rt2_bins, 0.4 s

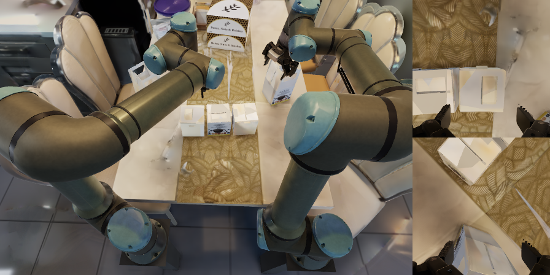R 634 -197 232, 16 9 -98, 69 70 18, 88. L 503 142 222, -1 0 -100, -2 100 0, 87. Camera -146 49 942, 53 3 -85, 3 -100 -2

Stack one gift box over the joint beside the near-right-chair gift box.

0 156 85 133 144 121 66 0 128 128 128 128 128 128 1
